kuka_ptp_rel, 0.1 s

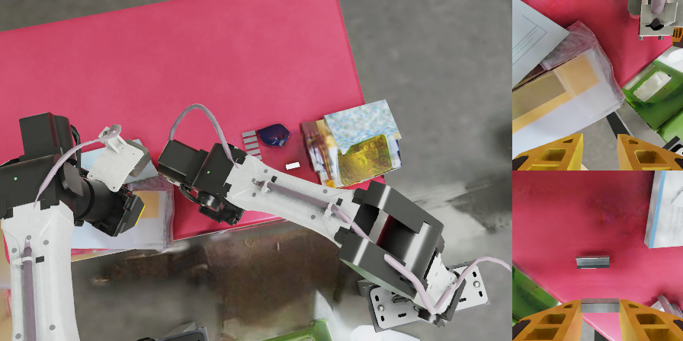R joints 50 119 88 -59 1 1, 246 46 38, -1 -2 -100, 76 -65 1, 24. L joints 1 88 74 -77 15 41, 260 212 155, -1 -26 -97, -64 -74 20, 21. Camera 111 36 959, 19 -5 -98, -23 -97 0

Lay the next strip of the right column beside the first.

R: PTP_REL {A1 -0.02, A2 0.06, A3 -0.08, A4 0.09, A5 0.01, A6 -0.02}
R: GRIP(17.9)
L: GRIP(22.1)
